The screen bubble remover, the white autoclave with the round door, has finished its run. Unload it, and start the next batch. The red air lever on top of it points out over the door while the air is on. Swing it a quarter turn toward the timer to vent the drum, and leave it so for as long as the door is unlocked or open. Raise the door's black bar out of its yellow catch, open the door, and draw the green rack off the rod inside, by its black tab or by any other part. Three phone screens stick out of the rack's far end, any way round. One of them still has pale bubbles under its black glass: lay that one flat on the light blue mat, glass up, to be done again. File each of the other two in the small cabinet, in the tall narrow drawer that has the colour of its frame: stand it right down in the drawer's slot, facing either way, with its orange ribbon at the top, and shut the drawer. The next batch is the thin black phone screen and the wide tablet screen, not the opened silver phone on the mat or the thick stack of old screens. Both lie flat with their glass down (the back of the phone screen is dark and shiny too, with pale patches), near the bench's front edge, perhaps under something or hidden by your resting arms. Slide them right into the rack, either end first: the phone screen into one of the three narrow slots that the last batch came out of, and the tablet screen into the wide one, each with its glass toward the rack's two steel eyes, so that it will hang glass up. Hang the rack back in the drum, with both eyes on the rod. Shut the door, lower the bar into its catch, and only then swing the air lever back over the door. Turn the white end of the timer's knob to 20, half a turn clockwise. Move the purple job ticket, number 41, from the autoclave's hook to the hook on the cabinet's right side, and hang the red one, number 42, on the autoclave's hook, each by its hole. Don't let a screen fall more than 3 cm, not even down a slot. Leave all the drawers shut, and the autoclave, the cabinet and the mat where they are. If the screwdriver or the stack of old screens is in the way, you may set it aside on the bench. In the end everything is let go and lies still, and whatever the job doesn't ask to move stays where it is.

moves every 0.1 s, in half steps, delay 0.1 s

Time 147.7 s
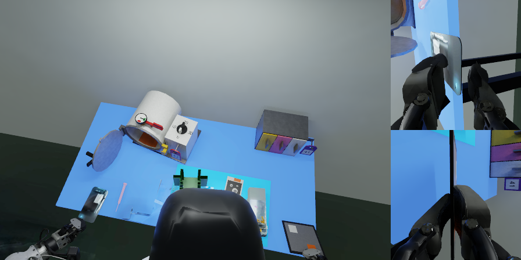C561 R603761272458546578515418556003e609672175 L390789300565538565487591460020e375697223

R431402571458488523498
R427408574463490519498
R416416578471490516498
R410424581477490512498
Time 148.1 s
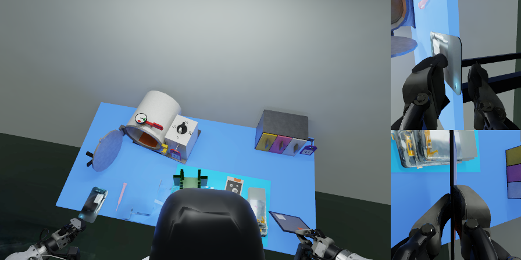C561 R588741288445561557525446581003e616662185 L390789300565538565487591460020e375697223

R404434579481490509498
R400438580483490509498e567524599
R393446578484490507498e567528621
R391454574484490505498
